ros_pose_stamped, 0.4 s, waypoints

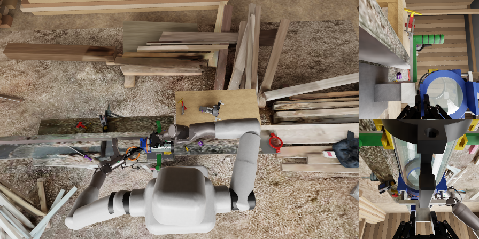R 296 164 264, 2 66 -75, -100 2 -1, 26. L 294 221 125, 48 -88 0, 1 0 100, 5. Camera 55 -8 1349, 32 0 -95, -3 -100 -1
right_pose: {position: {x: 0.2961, y: 0.1639, z: 0.2636}, orientation: {x: -0.656, y: 0.668, z: 0.243, w: 0.253}}
right_gripper: {position: 0.0257}
left_pose: {position: {x: 0.2944, y: 0.2214, z: 0.1250}, orientation: {x: 0.684, y: 0.179, z: 0.173, w: 0.686}}
left_gripper: {position: 0.0050}

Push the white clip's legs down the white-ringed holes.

right_pose: {position: {x: 0.2962, y: 0.1639, z: 0.2546}, orientation: {x: -0.657, y: 0.669, z: 0.242, w: 0.250}}
right_gripper: {position: 0.0002}
left_pose: {position: {x: 0.2943, y: 0.2194, z: 0.1259}, orientation: {x: 0.682, y: 0.178, z: 0.172, w: 0.688}}
left_gripper: {position: 0.0000}
